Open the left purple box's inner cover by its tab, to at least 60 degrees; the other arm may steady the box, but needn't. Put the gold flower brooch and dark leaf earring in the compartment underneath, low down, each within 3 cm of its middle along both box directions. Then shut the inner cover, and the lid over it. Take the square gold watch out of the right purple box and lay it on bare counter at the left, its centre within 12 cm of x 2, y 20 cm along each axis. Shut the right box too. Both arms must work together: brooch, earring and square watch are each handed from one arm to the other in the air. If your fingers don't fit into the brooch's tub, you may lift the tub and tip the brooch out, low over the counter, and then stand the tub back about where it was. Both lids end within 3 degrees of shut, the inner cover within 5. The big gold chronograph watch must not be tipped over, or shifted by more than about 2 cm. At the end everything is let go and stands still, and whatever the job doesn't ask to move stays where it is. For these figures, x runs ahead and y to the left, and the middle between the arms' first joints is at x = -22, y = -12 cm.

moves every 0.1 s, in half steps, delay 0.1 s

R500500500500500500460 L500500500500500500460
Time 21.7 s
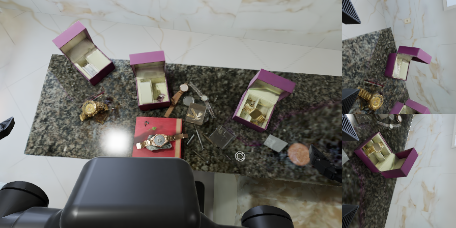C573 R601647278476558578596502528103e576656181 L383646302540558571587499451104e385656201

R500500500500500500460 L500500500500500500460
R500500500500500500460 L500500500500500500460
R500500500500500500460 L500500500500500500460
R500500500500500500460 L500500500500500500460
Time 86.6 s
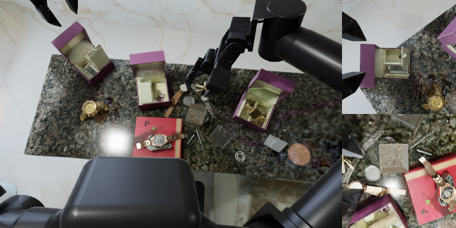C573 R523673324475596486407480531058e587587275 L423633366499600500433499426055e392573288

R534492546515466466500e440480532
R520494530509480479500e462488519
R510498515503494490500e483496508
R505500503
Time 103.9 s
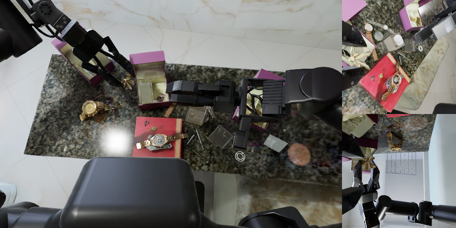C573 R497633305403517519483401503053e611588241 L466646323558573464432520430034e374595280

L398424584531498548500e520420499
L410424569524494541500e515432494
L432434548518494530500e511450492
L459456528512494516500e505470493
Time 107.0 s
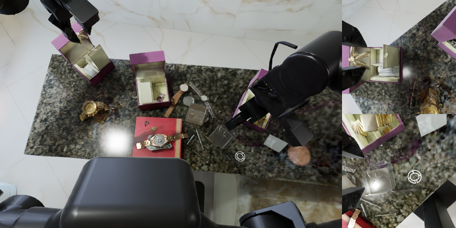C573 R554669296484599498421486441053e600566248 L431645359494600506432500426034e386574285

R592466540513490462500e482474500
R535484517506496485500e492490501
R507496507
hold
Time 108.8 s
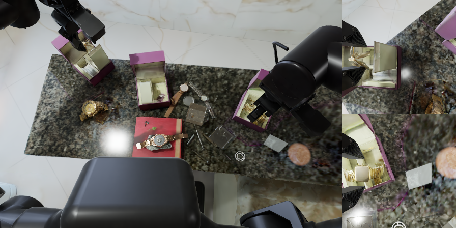C573 R571671303507599507424510435049e597562250 L430659360494600506432500426034e386579287

R502506500 L497532496
R502506500 L499532496
R500508500 L500530498
R500506498 L498522498
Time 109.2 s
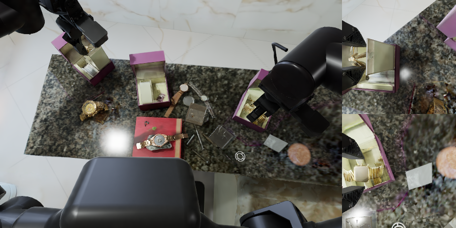C573 R571672303508599507424510435049e597563251 L430665360494600506432500426034e386581288

R502506498 L500522498
R500508498 L500526500
R500508500 L500532498
R500508498 L500532498
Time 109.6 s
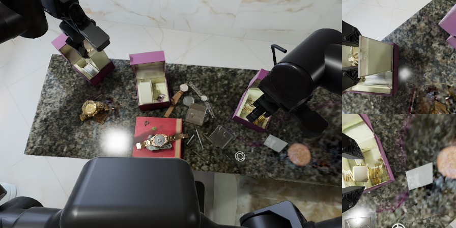C573 R571673303508599507424510435049e597563251 L430670360494600506432500426034e386582288

R500508498 L500532498
R502508498 L498524498
R502512498 L498524498
R500516500 L498526500
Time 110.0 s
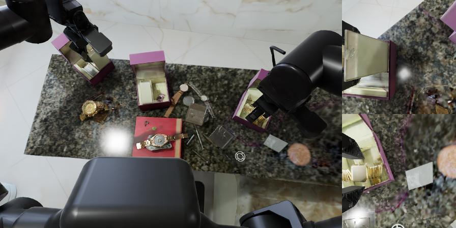C573 R571675303508599507425510435049e597564251 L430676360494600506432500426034e387584289

R500512498 L498520498
R502506498498502500494 L500508498500500500514
R502502500500500500494 L500500502502500500508
R500502500500500500488 L500500500502500500505
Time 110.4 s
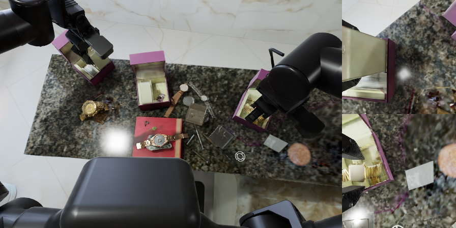C573 R571676303508599507424510436046e597565252 L430679359494600506432500426037e387586290

R498502498500500500488
R500500498498500500488
R500500498498500500488
R502500502500500498488
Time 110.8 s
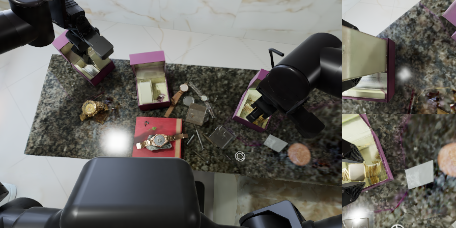C573 R571677303507600506424510435034e597565252 L430679359494600506433500426037e387586290

R500500502500500498494
R498500500500500500494
R498496500500500500494 L500488500
R500492500500500500504 L502476500
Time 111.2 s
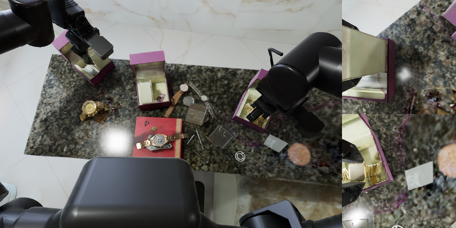C573 R571677303508599506424510435034e597564253 L430678359494600506432500426038e387585289

R500488500 L502466500
R500488502 L502464500
R498488500 L502466500
R498488500 L502466500
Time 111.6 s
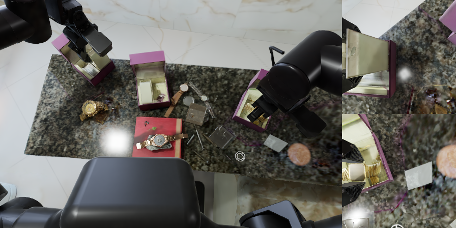C573 R571675303508599506424510435034e597564252 L430673359494600506432500426041e386583289

R498488502 L502464500
R500488502 L502466500
R500464502 L504430497
R500440502 L505394495
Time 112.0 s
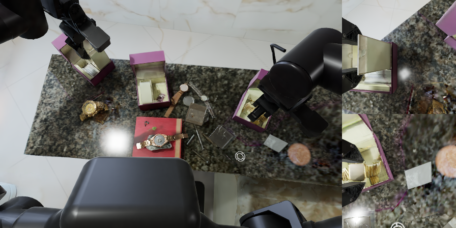C573 R571673302508600506424510435034e596562251 L431666358494600505433500426041e386581287

R499422508 L508372503
R499418508 L506374501
R499448508 L505422503
R499480506 L505470505
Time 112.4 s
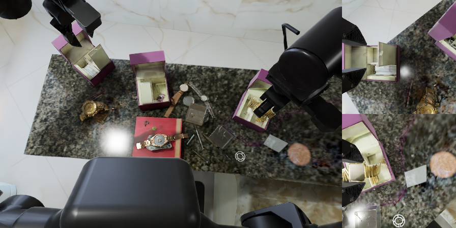C573 R571659303508600506424510435034e595558247 L432645357494600506433500426041e385574285

hold
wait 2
L509502491498500500494
L516506484496500499494
L522508481495500497488
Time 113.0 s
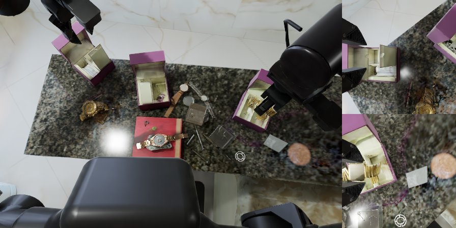C573 R571658303508599506424510435034e595557247 L433644357494600505433500426039e385573284

L522508481495500497488
L522510481497502496488
L522512481497502496488
L519510479495500497488
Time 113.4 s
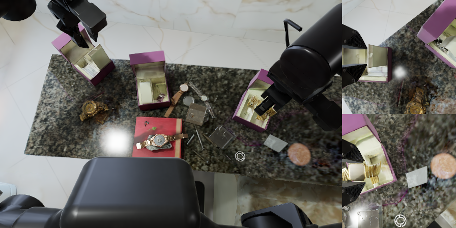C573 R571658303508599506424510435034e595557247 L438645353497600503432500426025e386573284

L512508486498498498488
L511514490498500498489
L511520488498500498491
L511526488498500498493
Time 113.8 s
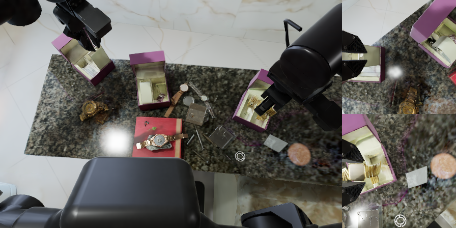C573 R571658303508599506424510435034e595557247 L440648350498600501433500426009e386574284

L510528486498500498495
L508528487
L508528487498500498500
L507524489
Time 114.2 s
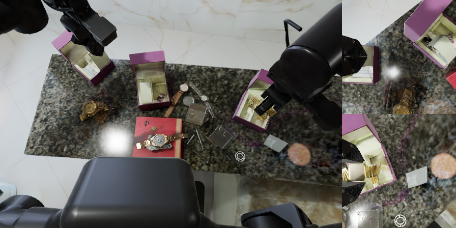C573 R571658303508599506424510435034e595557247 L443653348499600500432500426000e385575285

L496522501
L487522510
L482522515
L480522515
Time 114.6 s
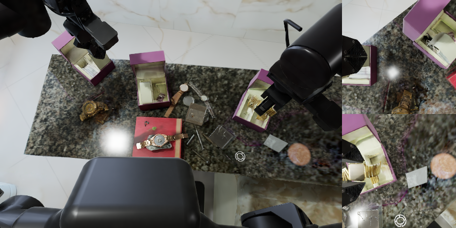C573 R571658303508599506424510435034e595557247 L442657348500600500432500427000e385576286

L480522515
L480524515
L482520513
L480514515
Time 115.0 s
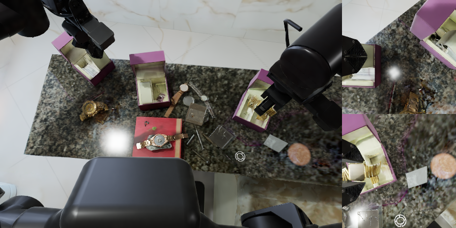C573 R571658303508599506424510435034e595557247 L439661351500600500432500427000e385579286

L478510519
L475508522
L476508519
L476508519
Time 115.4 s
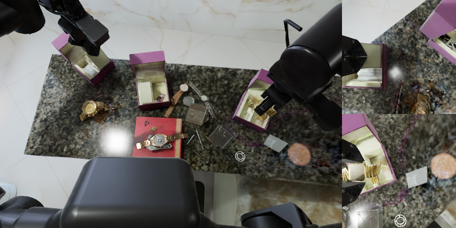C573 R571658303508599506424510435034e595557247 L435662355500600500432500426000e385580287

L476508519
L485506512
L493460505
L496414503
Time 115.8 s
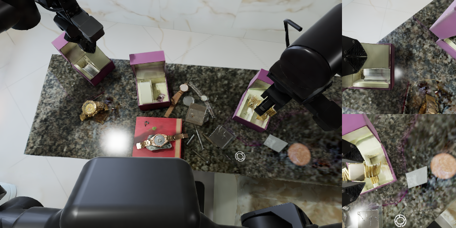C573 R571658303508599506424510435034e595557247 L431662358499600499433499426000e386581288

L500384512
L498382512
L499428510
L501472508
